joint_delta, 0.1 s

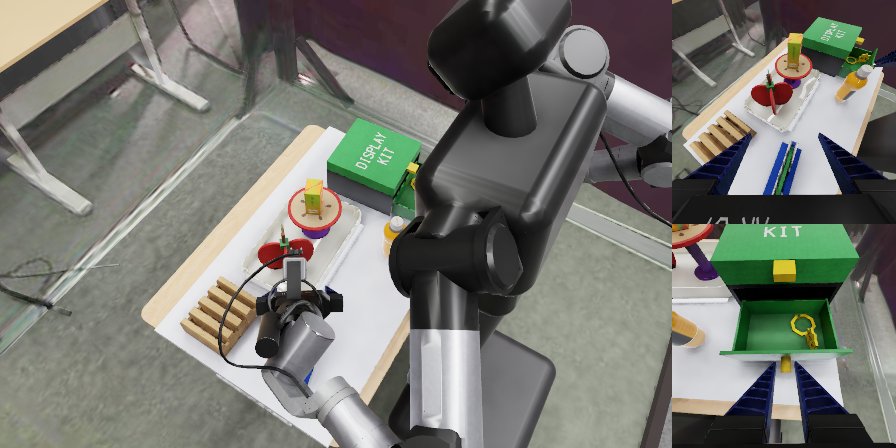R joints 57 -25 13 -122 -7 10 -84, 124 -275 65, 70 5 -71, 7 -100 0, 29. L joints 32 57 9 -131 89 45 143, 256 221 212, 44 -63 -64, -82 -57 0, 103. Camera -57 585 1182, 29 -47 -84, -85 -53 0

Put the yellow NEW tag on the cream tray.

R531428466392462609526501
